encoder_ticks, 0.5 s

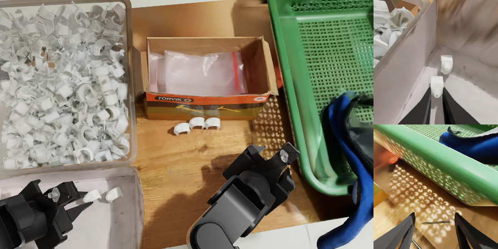R joints -23 -9 25 -65 -2 -76 35, 500 -182 20, 52 -63 -58, -77 -64 1, 55. L joints 22 -26 -18 72 26 -58 -37, 458 159 22, 31 -68 -66, -91 -42 0, 15. Camera 373 56 709, 29 -12 -95, -10 -99 9
1781,1950,2330,1312,2020,1180,2449,55,2303,1751,1841,2864,2349,1387,1627,15

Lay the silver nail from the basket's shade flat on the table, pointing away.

1787,1948,2331,1312,2026,1172,2456,57,2303,1751,1841,2864,2349,1387,1627,0
